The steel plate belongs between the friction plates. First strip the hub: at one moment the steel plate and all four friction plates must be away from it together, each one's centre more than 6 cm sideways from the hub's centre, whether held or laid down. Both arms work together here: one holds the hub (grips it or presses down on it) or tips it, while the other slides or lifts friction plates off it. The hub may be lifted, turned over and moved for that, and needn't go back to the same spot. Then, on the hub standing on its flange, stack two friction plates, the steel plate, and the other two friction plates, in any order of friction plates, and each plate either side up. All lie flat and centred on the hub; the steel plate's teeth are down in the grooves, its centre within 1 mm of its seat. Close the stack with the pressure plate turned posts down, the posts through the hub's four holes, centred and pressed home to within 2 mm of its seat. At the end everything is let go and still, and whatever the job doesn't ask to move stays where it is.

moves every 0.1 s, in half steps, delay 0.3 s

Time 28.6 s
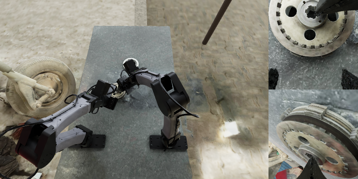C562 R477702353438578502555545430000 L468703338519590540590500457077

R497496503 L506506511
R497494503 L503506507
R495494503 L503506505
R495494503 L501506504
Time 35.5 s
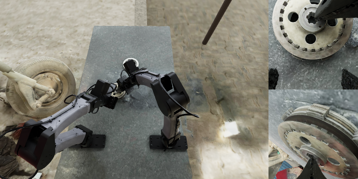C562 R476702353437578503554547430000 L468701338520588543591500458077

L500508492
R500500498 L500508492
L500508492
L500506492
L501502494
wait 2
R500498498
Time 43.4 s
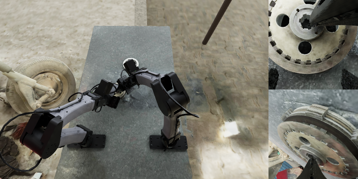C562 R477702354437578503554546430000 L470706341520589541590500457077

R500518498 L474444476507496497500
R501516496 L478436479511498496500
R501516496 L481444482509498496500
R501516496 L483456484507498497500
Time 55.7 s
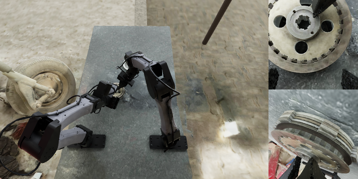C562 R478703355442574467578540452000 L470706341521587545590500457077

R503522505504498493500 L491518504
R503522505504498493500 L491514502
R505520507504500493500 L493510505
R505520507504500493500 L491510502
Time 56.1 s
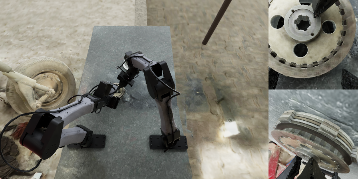C562 R478703355442574467578540452000 L470708342521587545590500457077

R505520507503500495500 L491510502
R505518507503500495500 L491510502
R505518507504500493500 L491510502
R503518507504498493500 L491510502
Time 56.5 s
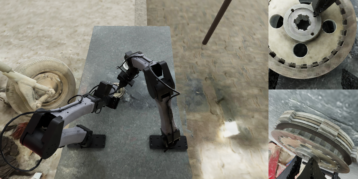C562 R478703355442574467578540452000 L470708342521587545590500457077

R505518507504500493500 L491510502
R505518507504500493500 L494508501
R505518505504500493500 L496504501
R505518505504500493500
R505518505503500495500
R505518505503500495500
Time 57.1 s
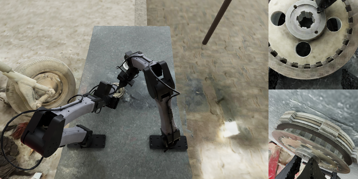C562 R477703356442574467578540452000 L469709342520588544591500458077

R505518505504500493500
R505518505504500493500
R505518505504500493500
R505518505504500493500
R505518505504500493500
R505518505504500493500
R505516505503500495500
R505516505503500495500
R505516505503500495500
R505516505503500495500
R505514503503500495500
R505514503503500495500 L500500502
R505514503503500495500 L497500505
R505514503503500495500 L497500505
R505514503503500495500 L499498504
R505512503501500494500
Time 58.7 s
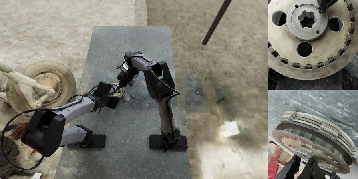C562 R477703356442574467578540452000 L469710342520588544591501458077

R505512503501500494500 L502496502
R505510503501500494500 L502496502
R506510501501500494500 L502496502
R505510503503500495500 L502496502
R505508503503500495500 L502496502
R505508503501500494500 L502496502
R505508503501500494500 L502496502
R505506503503500495500 L502496502
R505506503503500495500 L502496502
R505504503503500495500 L502496502
R505504503503500495500 L502496502
R505502503503500495500
R505502503503500495500
R505502503503500495500
R505500503503500495500
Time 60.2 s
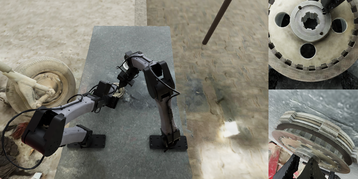C562 R477703356442574467578540452000 L468710343519588544591501458077

R505500503503500495500 L498502498
R505498505503500495500
R505500505503500495500
R505498505503500495500
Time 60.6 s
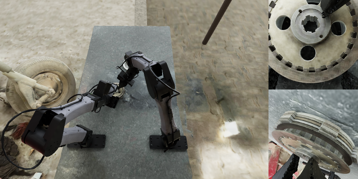C562 R477703356442574467578540452000 L468709343520587544591501458077

R505498503503500495500 L498504498
R505498505503500495500 L498508498498498502500
R505500503503500495500 L499508496498500502491
R505498505503500495500 L501506496498500502491
R505500503503500495500 L500502498500500500489
R505500503503500495500 L500502498500500500493
R505500503503500495500 L500502498500500500491
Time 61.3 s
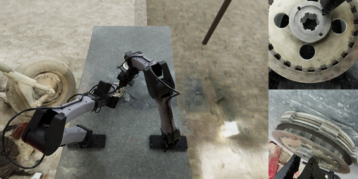C562 R477703356442574467578540452000 L468710343519588543591501458071

R505500503503500495500 L500502498500500500494
R505500503503500495500 L500502498500500500486
R505500503503500495500 L500502498500500500487
R505500503503500495500 L500502498500500500488
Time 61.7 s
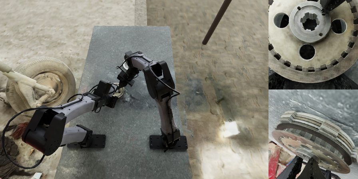C562 R477703356442574467578540452000 L468710343519588543591501458060

R505500503503500495500 L500502498500498500488
R505500503503500495500 L498502498500498500488
R505500503503500495500
R505500503503500495500 L499484504502498498490
R505500503503500495500 L502464509505498497490
R505500503503500495500 L501460506
R505498505503500495500 L503458507
R505498505503500495500 L503460507507498497490
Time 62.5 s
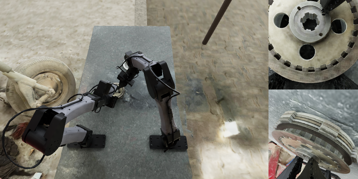C562 R477703356442574467578540452000 L468710343519588543591501458060

R505498503503500495500 L504460509507500497490
R505500503503500495500 L504462509507498495490
R500494500 L503464513509498496490
R498492500 L505468513509498496490
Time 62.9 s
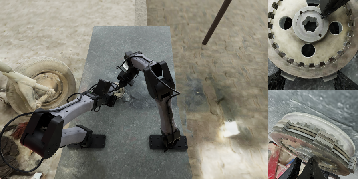C562 R478703356443575467579539453000 L468706342519588543591501458060

R498494500 L507468514509498496490
R498492500 L507468514510498494490
R498492500 L507468516511498494490
R498492500 L505474513510498494490
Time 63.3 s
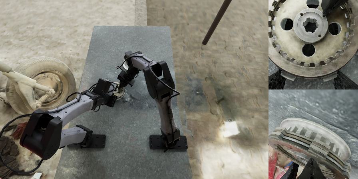C562 R478704356444576468579539453000 L468706342518589542591501458060

R498492500 L505480513509498496490
R498492500 L504486511507498495490
R498492500 L504492509507498495490
R498494500 L503496507507498497490
R498494500 L505496507507498497490
R498494498 L503496507507498497490
R498496498 L502496509507498497490
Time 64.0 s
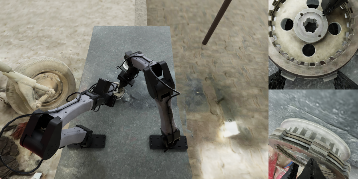C562 R478704356444576468579539453000 L468705342518589542591501458060

R498496498 L502496509507498497490
R498496498 L502496509507498497490
R498496498 L502496509507498497490
L502496509507498497490
R498498498 L502496509507498497490
L503496507505498497490
L503496507
R498500500 L503496505
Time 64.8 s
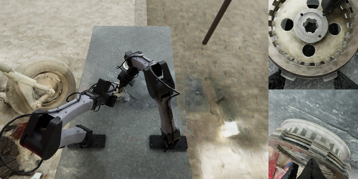C562 R478704357444576468580539453000 L468706342518589542591501458060

L502496502
L502496502
R498502498 L501496504
L502496502
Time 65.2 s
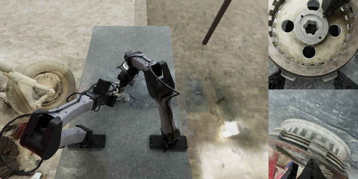C562 R478704357444576468580539453000 L468706342519588543591501458060

L501496504
L502496502
L501496504
R498504500 L502496502
R500504500 L502496502
R500504500 L502496502
R500506500 L501496504
R500506500 L501496504
R500506500 L502496502
R500506500 L503496503
R504484501 L503496503
R510462502501500496500 L502496502
R509434508502500498500 L501496504
R506406510504500501500 L502496502
R513390505 L502496502
R525382497 L502496502
R527402489 L502496502
R550408486488498497500 L502496502
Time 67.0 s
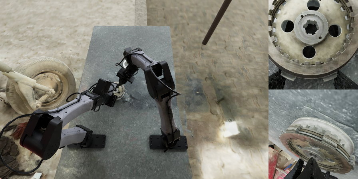C562 R478699360445578471580539455000 L468706342519588543591501458060

R567412482483496492500 L501496504
R578394498498498489514 L510476500503502495490
R584398508511500488508 L521456496502506492490
R584430491512504484511 L524442495502510490490
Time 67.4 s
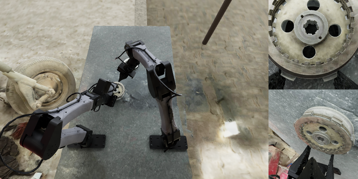C562 R481688362446579471580539455000 L468706342519588543591501458060

R580448478512506482500 L524434493502512492490
R584450471519508478512 L531452478499518494490
R589450474528508473509 L540476457497528495490
R593452485537506471513 L562484450501540494490
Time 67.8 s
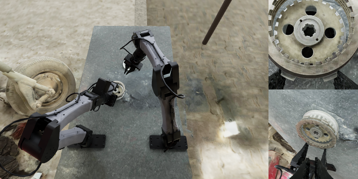C562 R491678367450584478582536455011 L469702343520587545590501457060

R595458498543506470509 L576482451508548490490
R598464503544506469512 L583486448508550490490
R597468505544506467508 L583488448511550488490
R596466509546506467512 L572492458511542488490
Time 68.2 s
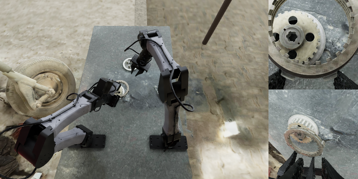C562 R504674364462592488585529455027 L475697339528585544585500447060

R596466509546506465509 L557498465509534488490
R596462519549506463513 L530502504513506486490
R596460527551506462509 L510506537518482483490
R600458530554506460513 L511508533517484485490
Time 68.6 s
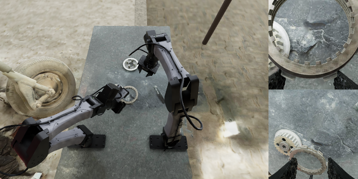C562 R517672363478597505587522456042 L485698331539583539571500430060

R603456524554506460509 L517510518513492488490
R602458510549508463512 L526508491505506495490
R598460499546508465508 L533510468500516500490
R598460501544508465512 L544496469500518500490
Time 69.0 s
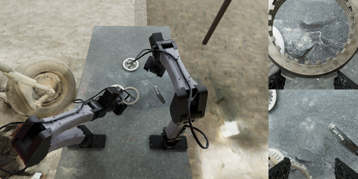C562 R530670364497597525589514457058 L487701332542579544572500431060

R592458508544508465509 L543488479500516498490
R570458515538504474505 L532486493500508498490
R561454521538504475509 L527486500500504498490
R555454522536502475508 L526484504500504498490
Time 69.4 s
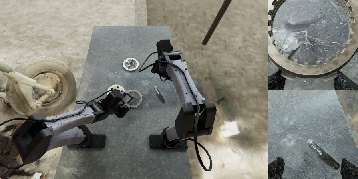C562 R544669362514591540589507455073 L491703328545579541566501425060

R553454520536502477505 L525484505
R550454517533502479500 L525482507501504496490
R540454515530502484500 L525482507
R532460511525502487500 L523484507500502498490
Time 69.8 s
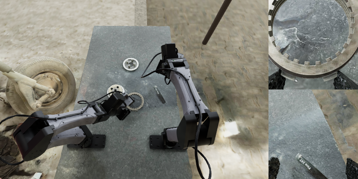C562 R552667363524583550589502454083 L492705325545581538564501423060

R527468506521502488500 L521488507498502498490
R529472500519502490500 L519492506498502500490
R527474498518502492500 L517494506
R522470501518502494500 L517494506498500500490
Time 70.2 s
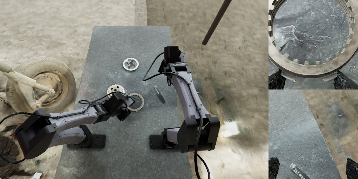C562 R556666365529577556588500453084 L493706325544582537563501423060

R518468504516502493500 L517492506498500500490
R513468505515500495500 L519488508
R514470503515500495500 L518484510
R512470503515500495500 L520480511
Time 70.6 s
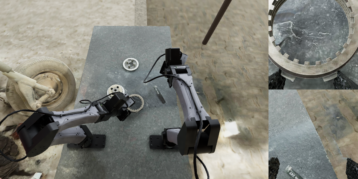C562 R558666364531576557588499453084 L492708324542584535563501423060

R512470503513500497500 L518482510
R512470501513502497500 L518482510
R512470501513502497500 L519482508
R512468501513502497500 L518482510
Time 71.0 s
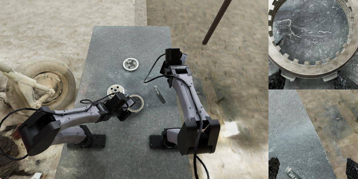C562 R558666364532575558588499453084 L492709324541584534563501423060

R512468501513502497500 L518482510
R512470501513502497500 L519482508
R512470501513502497500 L519482508
R512470501513502497500 L518482510
R512468501513502497500 L518482510
R512470501513502497500 L518482510
R510472502513500497500 L518482510
R509476504511500496500 L518482510
R509478504511500496500 L515484507
R510480502511500498500 L510490502
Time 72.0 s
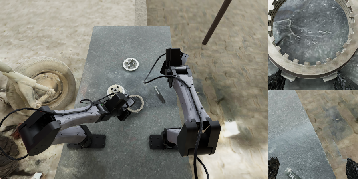C562 R559665364532575558588499453084 L493708324541584534563501423060

R508480502509500498500 L504498499
R508480502509500498500
R506482501509500498500
R506482501509500498500
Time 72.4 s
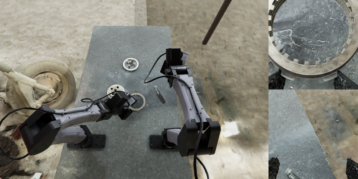C562 R559665364532574559588499453084 L495706326543583535563501423060

R506482501509500498500
R506482501509500498500
R506482501509500498500
R506484501509500498500
R506490501
R504496501
hold
